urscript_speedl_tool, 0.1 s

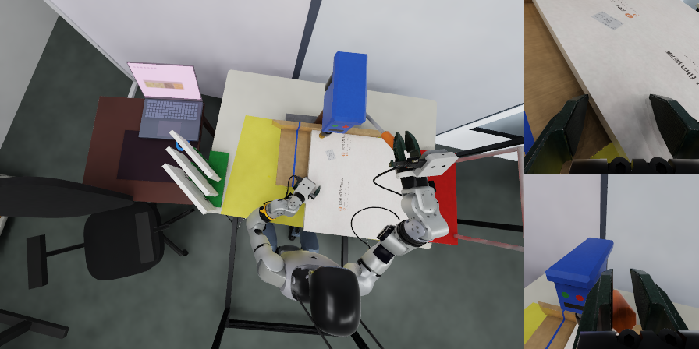R 350 430 155, -8 5 100, 99 -8 9, 17. L 213 764 66, 64 49 59, 75 -23 -62, 61. Camera 884, 0 99 13, 100 0 0

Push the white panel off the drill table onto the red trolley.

speedl(in_tool([0.000, 0.000, 0.000, 0.00, 0.00, 0.00]), a=5) # right
rq_move(203) # right
speedl(in_tool([0.098, 0.095, 0.007, -0.13, 0.03, 0.01]), a=5) # left
rq_move(63) # left
